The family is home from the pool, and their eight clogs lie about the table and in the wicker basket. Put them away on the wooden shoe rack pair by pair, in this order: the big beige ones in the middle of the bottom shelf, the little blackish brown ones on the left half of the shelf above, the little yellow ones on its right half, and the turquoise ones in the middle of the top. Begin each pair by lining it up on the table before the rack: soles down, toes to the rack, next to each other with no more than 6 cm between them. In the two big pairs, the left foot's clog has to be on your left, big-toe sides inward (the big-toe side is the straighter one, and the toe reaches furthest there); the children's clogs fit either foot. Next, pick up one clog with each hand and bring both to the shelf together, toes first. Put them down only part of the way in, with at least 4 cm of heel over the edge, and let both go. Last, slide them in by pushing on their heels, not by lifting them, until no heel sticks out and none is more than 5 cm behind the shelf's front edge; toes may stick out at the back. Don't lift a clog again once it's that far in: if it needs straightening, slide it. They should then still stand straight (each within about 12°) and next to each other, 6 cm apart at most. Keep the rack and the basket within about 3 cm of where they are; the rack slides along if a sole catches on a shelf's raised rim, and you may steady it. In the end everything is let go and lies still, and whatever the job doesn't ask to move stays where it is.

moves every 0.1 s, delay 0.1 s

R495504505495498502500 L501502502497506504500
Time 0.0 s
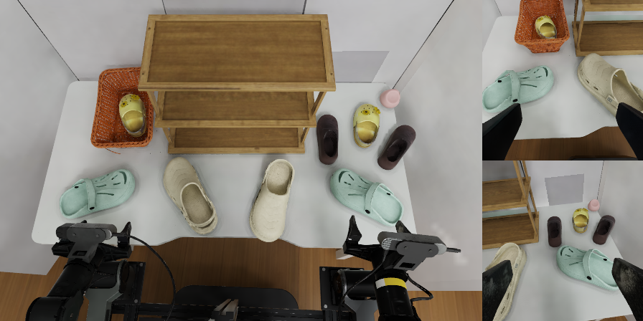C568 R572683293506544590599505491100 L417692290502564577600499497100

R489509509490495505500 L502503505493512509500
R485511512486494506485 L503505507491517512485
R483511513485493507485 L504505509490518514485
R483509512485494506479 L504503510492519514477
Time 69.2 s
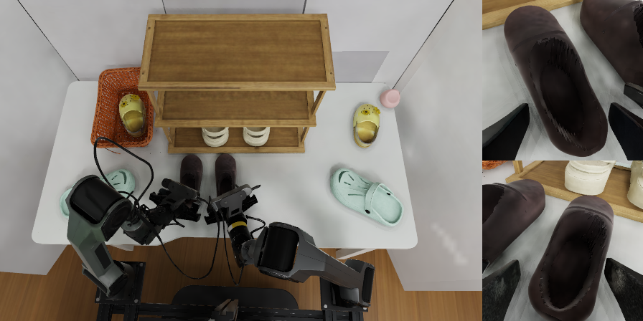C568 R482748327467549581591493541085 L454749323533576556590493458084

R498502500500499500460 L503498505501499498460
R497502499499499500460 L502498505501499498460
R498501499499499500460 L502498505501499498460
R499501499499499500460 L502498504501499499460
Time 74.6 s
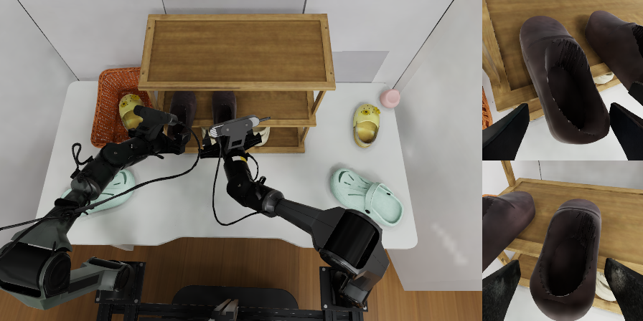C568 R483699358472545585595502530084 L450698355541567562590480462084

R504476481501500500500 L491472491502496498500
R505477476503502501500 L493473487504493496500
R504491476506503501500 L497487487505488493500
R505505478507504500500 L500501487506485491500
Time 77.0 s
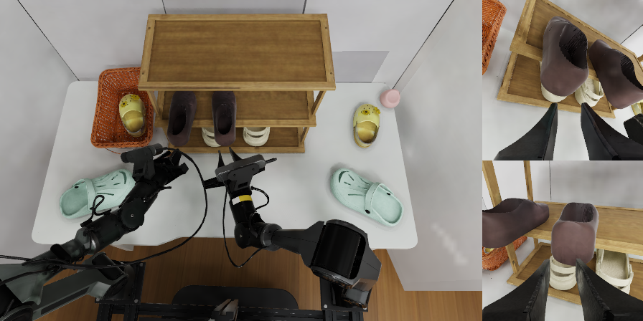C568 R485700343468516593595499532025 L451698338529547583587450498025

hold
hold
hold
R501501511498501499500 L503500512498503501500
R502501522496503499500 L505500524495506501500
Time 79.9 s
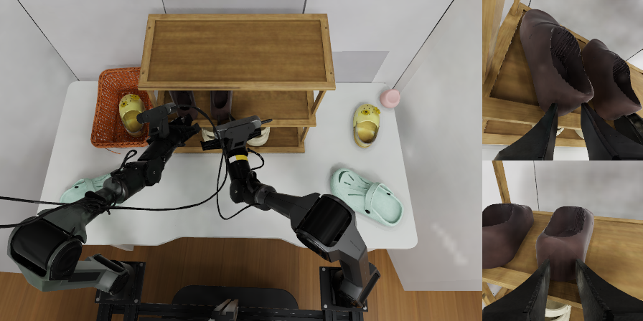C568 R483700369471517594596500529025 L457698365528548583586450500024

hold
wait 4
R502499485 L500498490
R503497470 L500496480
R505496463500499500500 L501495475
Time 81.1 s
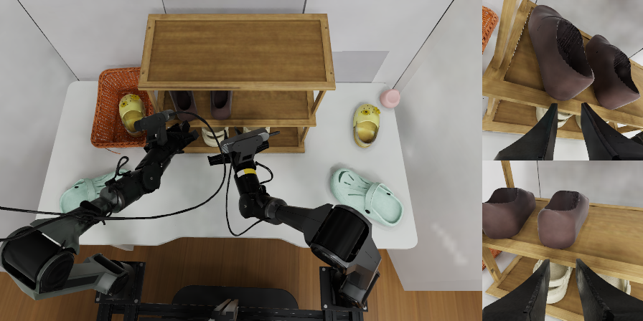C568 R492703358469526591595500533025 L455698360525549584587451502024

R535514486489494499500 L504496495503501503500
R533514486490494498500 L504496495503501503500
R534514487491495497500 L504497496502501503506
R536515489492496497500 L503498496502501503506
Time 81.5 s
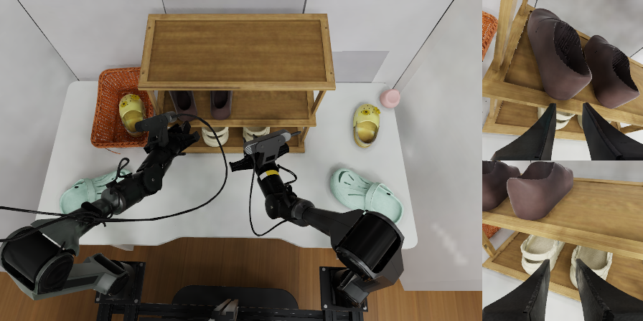C568 R503708355465537586593502536025 L455698359523548585589454502029

R535514490492497497500 L504498496502502503500
R536513492493498496500 L504498497502502503506
R537512493493498495500 L504499497502501503506
R536512494494499495500 L505499497502501504500
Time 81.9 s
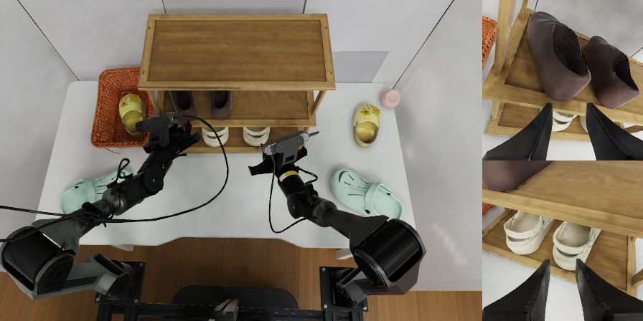C568 R517713353466548581593502538025 L455697359522547585590457500038

R537512495494500494505 L504500497502501504506
R538513496494500494505 L504500497501501504506
R537512496495500494500 L504500498501501504500
R537512497495501494500 L505500498501501504500
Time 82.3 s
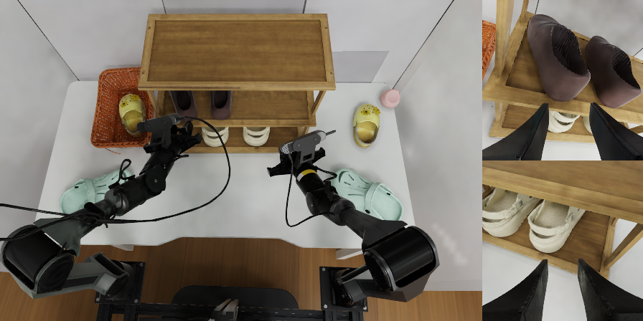C568 R529717353471556578593498537029 L455698359520547586592460501043

R538512498495501494500 L505498499502501503500
R537511498495501494500 L506497499502502503500
R537511500496502494500 L506496499503501504500
R537511502496502493500 L506497499502501504500
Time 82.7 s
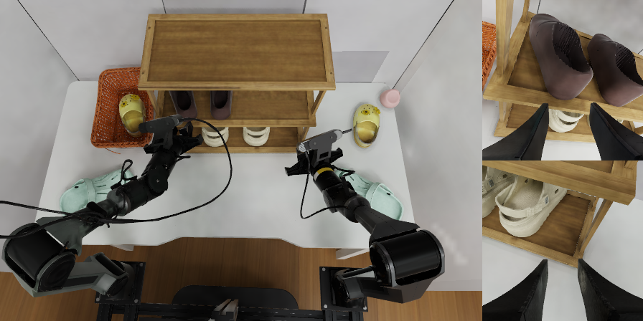C568 R543722353477563575594494534029 L455698359518548586593464501043

R535510503496501493500 L506497499502501504500
R535511507496501495500 L505497499502501504500
R535509511497501496500 L506496499502501505500
R534508513498501497500 L505496499502501505500
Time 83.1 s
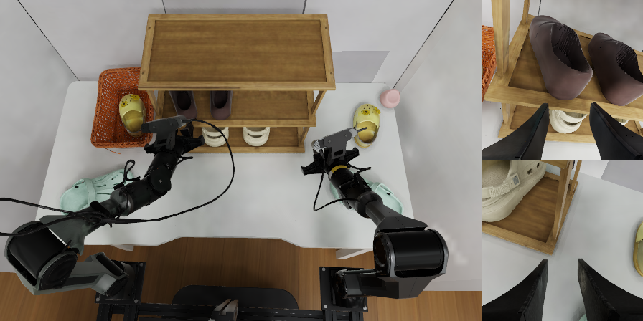C568 R556725355484568572594488532029 L455699359515547587595469501043

R533507516 L505497499502501505500
R533507518499500499500 L505497499502501505500
R530505519 L506497499502501505500
R529504520501499504500 L506497499502501505500
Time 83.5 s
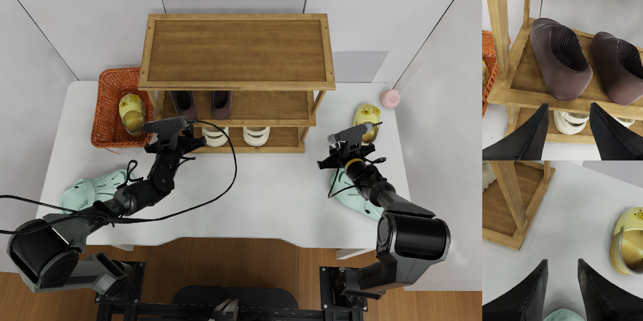C568 R570729360489571570594485530029 L455699359511547587597474502043

R529503521501499507500 L505497499502501505500
R527503521501499508500 L505497498501501505500
R524503518501498509500 L505497498501501505500
R519502515501497509500 L506497498501501505500
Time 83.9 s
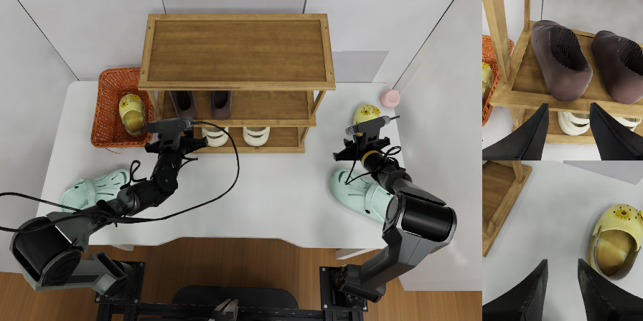C568 R583732367486571569596491528029 L455699359508548588598481502043

R515501512501497509500 L506497499501501504500
R506500507501497507500 L506497499
R503499506501497507500 L505496498501501502500
R502499505501497506500 L505497498
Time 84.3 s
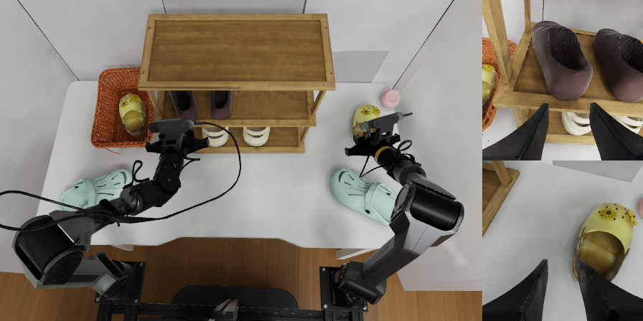C568 R589733370481569570596497529029 L455699359505548588599484503043

R503499505500498506500 L506497498501501502500
R503499504500498506500 L505497499
R502499504500498505500 L503498499
R501498503501498505500 L501499500500500501500
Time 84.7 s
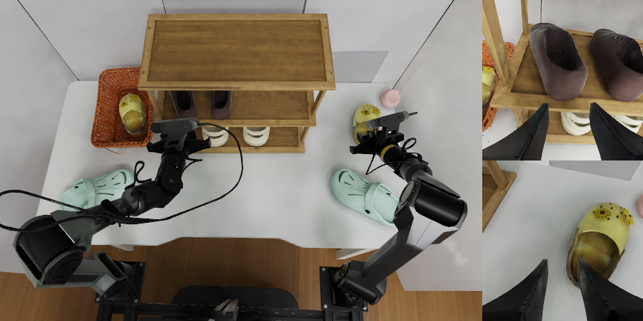C568 R592734372478569569596502529029 L457698359505547588599486502043

R500498503501498505500 L500500500
R500498503500498505500 L500500500500500502500
R498498503500498504500
R495498501500498503500
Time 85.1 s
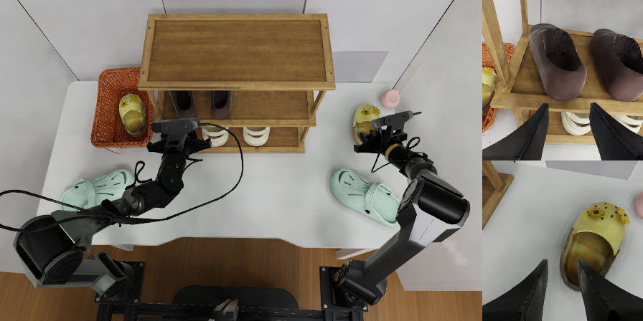C568 R594734372476568569596504529029 L457698359505547588599487502043

R493498501501498502500
R493498500501498502500
R493498500501498502500
R493497501501498502500
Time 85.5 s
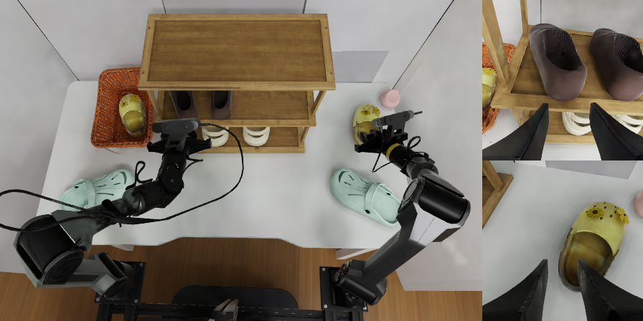C568 R595734373475568569595505529029 L457698359504547588599488502043

R495498500
R496499500
R498499500
hold
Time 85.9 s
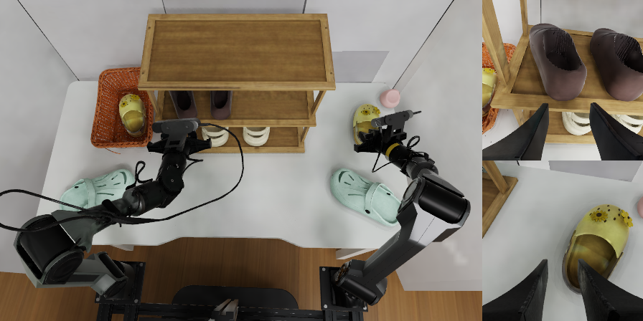C568 R593734373474567569595506531029 L457698359504547588599488502043

hold
L504500502502494504529
L507499505504488508529
L506499511505485510515
